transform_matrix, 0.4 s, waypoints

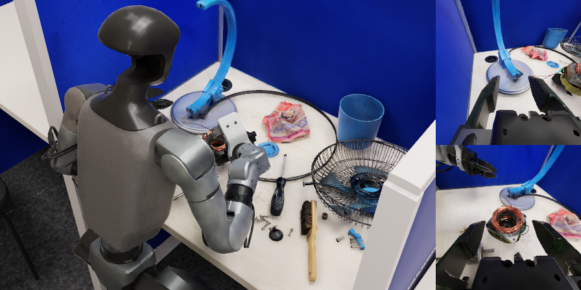R 248 -7 111, 34 85 -40, 94 -32 10, 81. L 272 226 107, 92 -29 -26, -30 -95 1, 50. Camera -477 -667 992, 54 50 -67, 68 -73 0
right matrix: 0.046 0.941 0.335 0.248 0.407 -0.324 0.854 -0.007 0.912 0.097 -0.398 0.111; gripper: 0.081
left matrix: 0.246 -0.300 0.922 0.272 -0.067 -0.954 -0.293 0.226 0.967 0.010 -0.255 0.107; gripper: 0.050

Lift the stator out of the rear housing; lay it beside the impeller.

right matrix: 0.040 0.944 0.326 0.261 0.407 -0.314 0.858 0.030 0.912 0.099 -0.397 0.089; gripper: 0.082
left matrix: 0.246 -0.298 0.922 0.272 -0.067 -0.954 -0.291 0.226 0.967 0.009 -0.255 0.107
